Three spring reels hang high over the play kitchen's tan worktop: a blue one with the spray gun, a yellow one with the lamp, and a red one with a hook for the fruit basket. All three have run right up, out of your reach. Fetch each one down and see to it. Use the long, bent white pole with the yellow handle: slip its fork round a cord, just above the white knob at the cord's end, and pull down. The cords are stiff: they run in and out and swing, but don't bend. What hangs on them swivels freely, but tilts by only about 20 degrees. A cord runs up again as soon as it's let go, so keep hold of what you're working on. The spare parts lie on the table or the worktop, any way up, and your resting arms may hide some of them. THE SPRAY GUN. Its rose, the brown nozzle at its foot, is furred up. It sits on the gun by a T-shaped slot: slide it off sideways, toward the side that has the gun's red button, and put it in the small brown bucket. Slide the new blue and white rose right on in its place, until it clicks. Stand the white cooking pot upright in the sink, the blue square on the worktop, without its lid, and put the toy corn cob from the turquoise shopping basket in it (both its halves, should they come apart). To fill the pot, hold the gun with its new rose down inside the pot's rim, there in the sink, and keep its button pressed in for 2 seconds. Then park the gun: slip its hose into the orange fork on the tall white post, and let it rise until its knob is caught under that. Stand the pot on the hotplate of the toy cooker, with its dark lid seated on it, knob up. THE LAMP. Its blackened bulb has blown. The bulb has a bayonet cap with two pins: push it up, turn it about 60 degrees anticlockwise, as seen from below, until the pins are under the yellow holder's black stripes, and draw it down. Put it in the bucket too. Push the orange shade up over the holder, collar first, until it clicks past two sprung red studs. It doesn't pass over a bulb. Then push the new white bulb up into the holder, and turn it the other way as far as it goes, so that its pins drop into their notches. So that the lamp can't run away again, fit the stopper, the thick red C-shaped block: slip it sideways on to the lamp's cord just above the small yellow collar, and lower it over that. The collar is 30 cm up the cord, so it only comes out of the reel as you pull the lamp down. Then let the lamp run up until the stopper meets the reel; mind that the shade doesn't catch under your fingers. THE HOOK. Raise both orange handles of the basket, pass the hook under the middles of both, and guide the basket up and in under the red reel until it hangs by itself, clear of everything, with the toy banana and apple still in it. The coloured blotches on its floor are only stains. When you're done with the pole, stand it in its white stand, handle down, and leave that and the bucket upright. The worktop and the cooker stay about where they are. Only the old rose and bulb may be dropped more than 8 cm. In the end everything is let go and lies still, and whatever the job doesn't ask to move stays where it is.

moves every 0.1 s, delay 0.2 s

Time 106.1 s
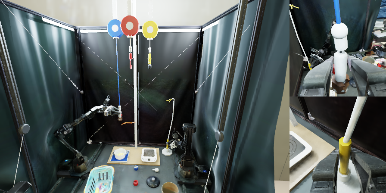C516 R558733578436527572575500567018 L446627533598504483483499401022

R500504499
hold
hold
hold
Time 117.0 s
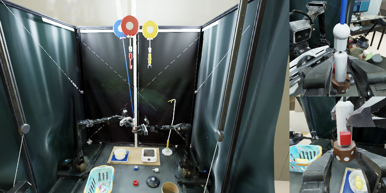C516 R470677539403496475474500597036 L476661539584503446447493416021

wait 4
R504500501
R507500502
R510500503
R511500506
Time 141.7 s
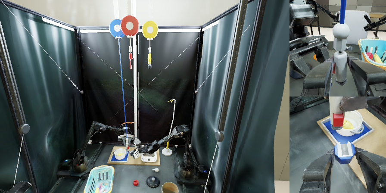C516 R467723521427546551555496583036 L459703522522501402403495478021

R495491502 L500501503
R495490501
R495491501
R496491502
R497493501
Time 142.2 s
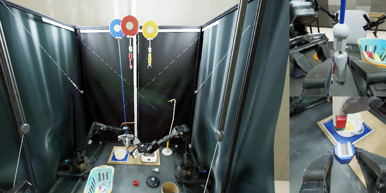C516 R466722521427546551556496583036 L458703523521501402402495479021

R498494501
R499495501
R500497500
R500497500
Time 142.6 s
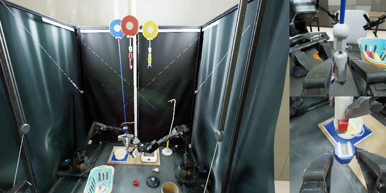C516 R465721522427545551556496583036 L458703524521502402402496479021

R500498500
hold
R500497500
hold
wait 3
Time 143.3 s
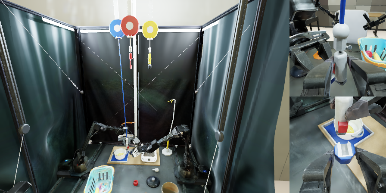C516 R465720522427545551556496583036 L458703524521502402402496479021

R501496498497499502490
R503492496495497505490
R501494496496497504490
R500501499
R499504501
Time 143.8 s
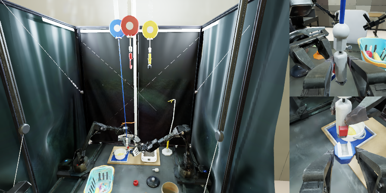C516 R465717521424543549554502584036 L458703524521502402402496479021

R497505502
R497505501
R498505500
R499506500
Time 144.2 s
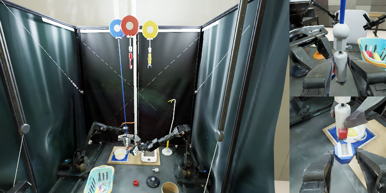C516 R464716522423542548554503584036 L458703524521502402402496479021

R499507499
R499507499
R499507499
R500506499
R500503499
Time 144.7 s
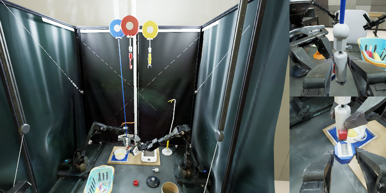C516 R464717522423543548554503584036 L458703524521502402402496479021

R500502500
hold
hold
hold
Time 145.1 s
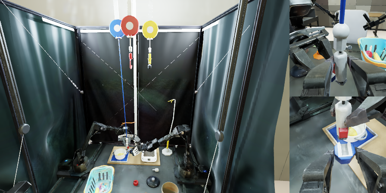C516 R464718522423543547553502585036 L458703524521502402402496479021

hold
R499501501
R497502501
R496502502
R496500503
R497499503
R497499502
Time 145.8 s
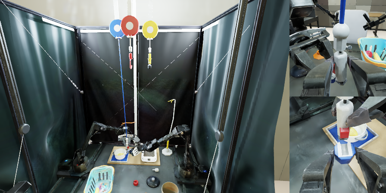C516 R463718522423543547553502585036 L458703524521502402402496479021

R497500502
R497500502
R497499503
R497499502
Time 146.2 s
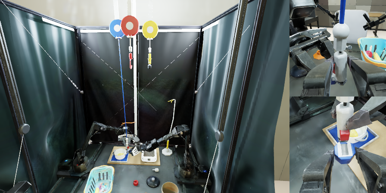C516 R462718523423543547553502585036 L458703524521502402402496479021

R498499502
hold
R499500501
hold
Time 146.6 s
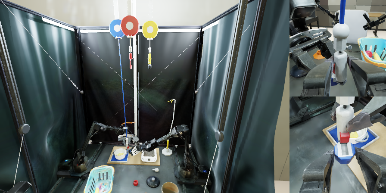C516 R462718523423543547553503584036 L458703524521502402402496479021

R499501501
R498501501
R499502501
R499502500
R499502500
R499502501
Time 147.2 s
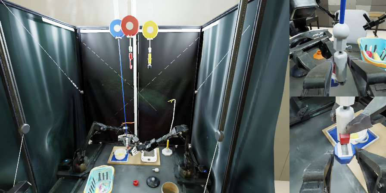C516 R461718524423543547553502585036 L458703524521502402402496479021

R498501501
R498501501
R498502500
R497502500
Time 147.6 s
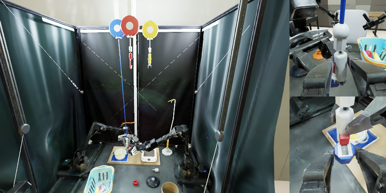C516 R461718524423543547553502585036 L458703524521502402402496479021

R496501501
R496501502
R495501502
R494500503
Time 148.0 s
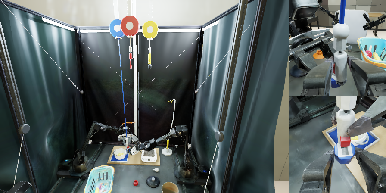C516 R459718524423543548553502584036 L458703524521502402402496479021

R495501502
R495501503
R494501503
R494500502
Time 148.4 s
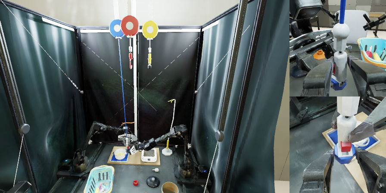C516 R458718526423543547554502584036 L458703524521501402402496479021

R494501503
R493501503
R494500503
R493500503
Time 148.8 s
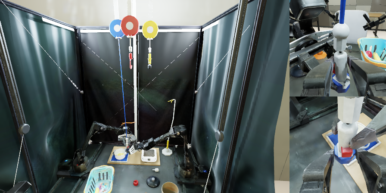C516 R456718527423543547554502584036 L458703524521502402402496479021

R500500500 L501499498
R500500500 L503498497
L503499497
L503498497
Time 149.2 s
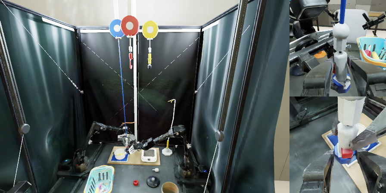C516 R455718528424543548554502584036 L457704525521502402402495479021

R500501499500500500518 L503498497
R500500499500500500518 L503499497
R500499499500500500516 L503499497
L500500498
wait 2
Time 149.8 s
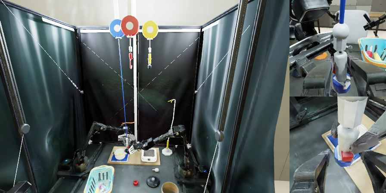C516 R455719528424544548554502584052 L458703524522501402402496478021

hold
hold
hold
hold
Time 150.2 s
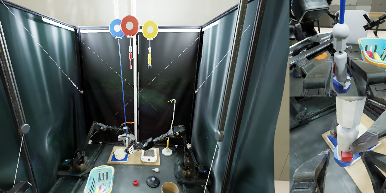C516 R455719528424544548554502584052 L458703524522501402402496478021

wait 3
R510494494
R520489488
R527485484
R530486483
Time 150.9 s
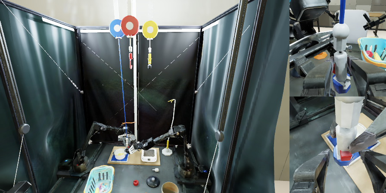C516 R456717527424544548554502584053 L458703524521502402402496479021

R527489496501497501460 L494498486501498499490
R523491508501495502460 L489496473503495498490
R520493518502494502460 L486494464505493497490
R512498527502495502479 L480501473505488497490
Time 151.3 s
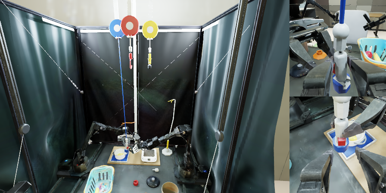C516 R464711522422542546552502586030 L457703522523502403403496477021

R505503530503494502500 L475510485505483498490
R500508529503494501500 L476518508503479499490
R499509527504495500500 L479522526501477499490
R500513516503496498500 L487516524500484500490
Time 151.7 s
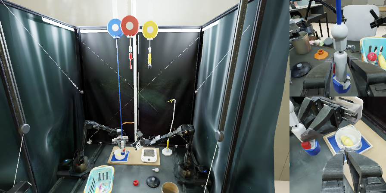C516 R467708530416536541546504589000 L449704513536507407407501464021

R499513514503497497500 L490514527499486500490
R498513515502497498500 L490514530499485500490
R497511517 L491514531498485500490
R496509519502498500500 L491514536498485500490
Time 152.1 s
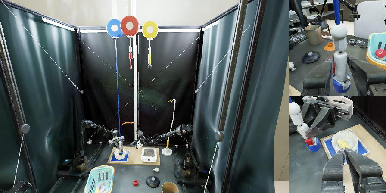C516 R466709536414534538541502591000 L444709521554507416416502446021

R495508519502497501500 L491514538498485500490
R495509519502497501500 L491515540497485500490
R493509522502496501500 L490515541497485500490
R491510525502496501500 L490514542497485500490
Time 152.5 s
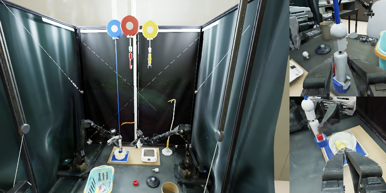C516 R464711541413533536538502592000 L442712532567505426426502433021

R490510527503495501500 L489513543497485500490
R487514531503494502500 L489511545497485500490
R483516534503493503500 L491510546498486500490
R483517535503494504500 L492508545499487500490
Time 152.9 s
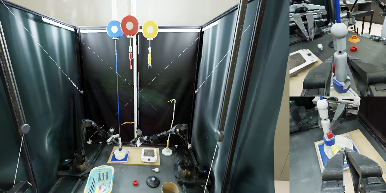C516 R461713548410530531533500595000 L439716545579503438438500421021

R489513526502496503500 L495506533499491500490
R489513517501496502500 L497504519499495500490
R489514513500497502500 L499504510
R489515513500497502500 L499503506
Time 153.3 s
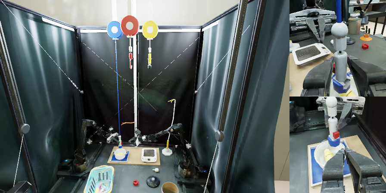C516 R456717558407526525525497597000 L437717557586502448448500414021

R491512513 L499503506
R494510512499499502500 L499503506
R495509510 L499503506
R496507509499499501500 L499503505
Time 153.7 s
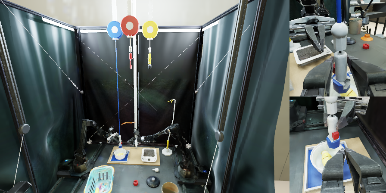C516 R452721561405524521521496598000 L437717557586502449449500414021

R497507509 L499502503
R497507509499500501500 L500501502
R498508509498500501500
R499505508
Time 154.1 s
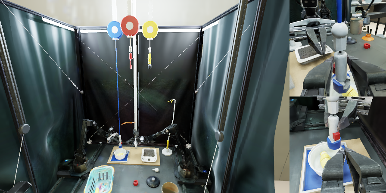C516 R450723562404523519518495598000 L437718559586502450450499414021

R501504507
R502503506
R502502505
R502502505
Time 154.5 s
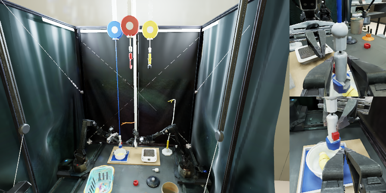C516 R449724563404522518517495598000 L437718559586502450450499413021

R502501505
R502502504
R502501503
R501501502
hold
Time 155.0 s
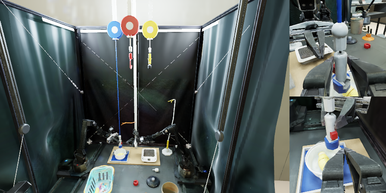C516 R449725564404522519518496598000 L437718559586502450450499413021

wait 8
R497508498 L501508500501499500490
R494517498 L501517500
R495513497 L501516499
R493512495 L501515498500499500490
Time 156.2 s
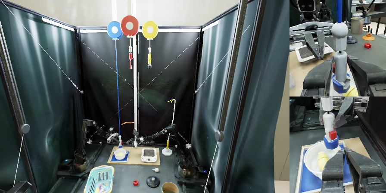C516 R449727565404522519519498598000 L437719559587502450450500413021

R492510493 L502516497
R491512493 L502517497501499501490
R493507492 L501512495
R494506493 L501510495
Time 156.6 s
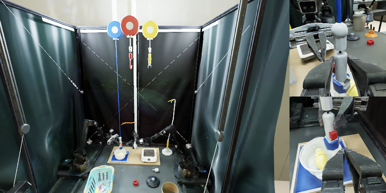C516 R448732565405522520520498598000 L438724560588503452452501412021

R494505493 L501510494
R493506493502499501500 L501510494
R494507493 L501510495500500500490
R494507492 L501511495
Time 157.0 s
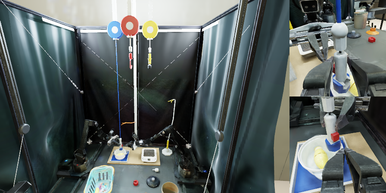C516 R447735565405522520520498598000 L438727560588504453453502412021

R494505493 L501510494
R495502493 L501507494
R496500493 L501504494
R496498494 L501504494
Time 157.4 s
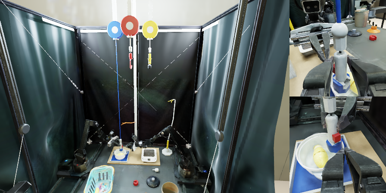C516 R446738565405522521521498598000 L438730561588504453453502412021

R496498494 L501504494
R496497494 L501503494
R497499494 L501502494
R498499497 L501502494
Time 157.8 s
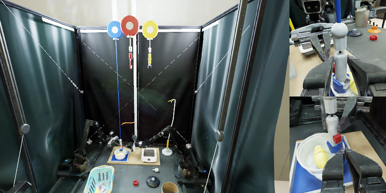C516 R446738564404522520520497598000 L438730561589504454454503411021

L501503495
L501502494
L501502494
L501503494
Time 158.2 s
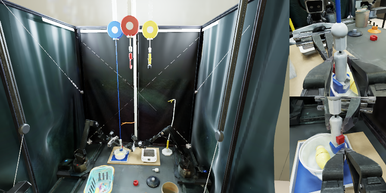C516 R445738563404521520519497598000 L438730561589503454454503411021

L500503495
R494496501 L500502495
R489494502 L500503495
R490497501 L501502494
R491501498 L501502494
R491502496 L500502495
R491501496 L500502495
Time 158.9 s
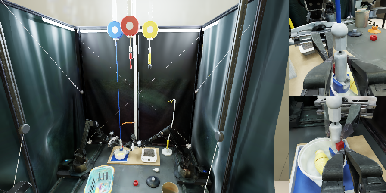C516 R442736564404521520519496598000 L438730561589503454454503411021

R492502496 L500503495
R492502496 L500502495
R491502495 L501502495
R492501495 L500502495
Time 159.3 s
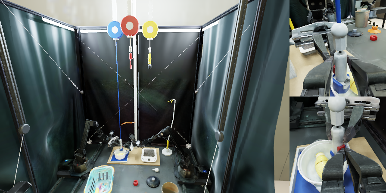C516 R440736564404521520519495598000 L438730561589503454454503411021

R494502493 L501502495
R495503491 L501503495
R496503491 L501502495
R495502491 L501502495
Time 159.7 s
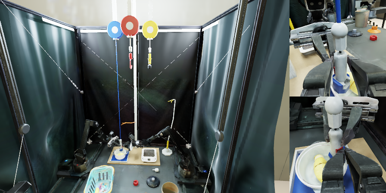C516 R438736565405521521521496598000 L438730560589503454454503411021

R495502490 L501503495
R496502490 L501502495
R496503490 L501502495
R496502490 L501502495
R496502490 L501502495
R496502490 L501502495
R496502490 L501502495
R496502490 L501502495
R496502490 L501502495
R496502490 L501502495
R496502490 L501502495
R496502490 L501503495
R496502491 L501503495
R497503491 L501502495
R496502491 L501502495
R497503491 L501502495
R496502491 L501502495
R496502491 L501502495
R496502491 L501502495
R496502491 L501503495
R496502491 L501502495
R496502491 L501502495
R496502491 L501502495
R496502491 L501502495
R496501491 L501502495
R496502491 L501502495
R496502491 L501502495
R496502491 L501502495
R497502488 L501502493
R497500485 L501501491
R497501483 L501501489
R498500482 L501500488
R498502483 L501502491
R499502489 L502501496
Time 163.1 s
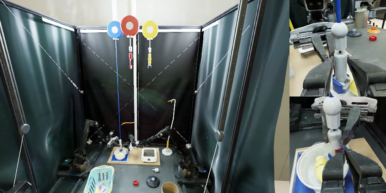C516 R438736564405521521521497598000 L438731559589503454454502411021

R499502492 L502502498
R499504492 L502504499
R500505492 L502502499
R500504492 L502500499
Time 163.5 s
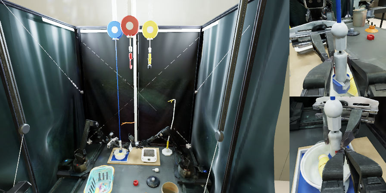C516 R437737562405521521521497598000 L437732557588504453453501412021

R500502493 L502499499
R500502493 L502499499
R499502492 L502499499
R499501493 L502499499
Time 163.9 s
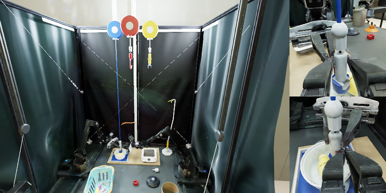C516 R437737562404521521521497598000 L437733557588504453453501412021

R499502494
R499501495
R499501495
R499501495
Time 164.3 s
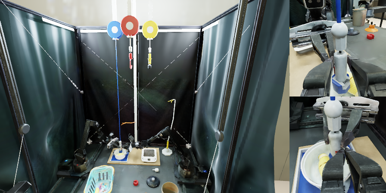C516 R438737562404521521521497598000 L438733557588504453452501412021

R499500495
R499501495
R499501495
R499501495
R499501495
R499501495
R499501495
R499501495
R499501495
R499501495
R499501495
R499501495
R499501495
R499501495
R499501495
R499501495
R499501495
R499501495
R499501495
R499501495
R510501499
R521501503
R528486508 L501484501
R530468518 L499470501
R531450526501503502500 L498458501
R532445530501504502500 L497455500
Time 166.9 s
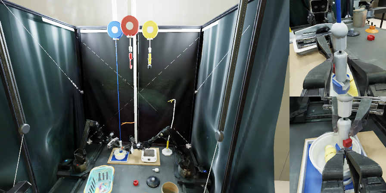C516 R442739557404523516516497599000 L439730557588504453453501412021

R524461526501504501500 L493458508500492500490
R516479522501504501500 L488460517500485500490
R510492517500504500500 L489474516499487500490
R508494517500504500500 L483480524499485500490
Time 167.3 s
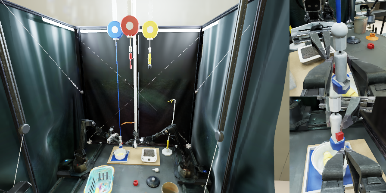C516 R449725560404521516516496599000 L439716558590504456456501410021

R508493517500504501500 L480484530498483500490
R508492517500504501500 L482487527499486500490
R507494515500503501500 L483489528499486500490
R505496510 L485490527498486500490
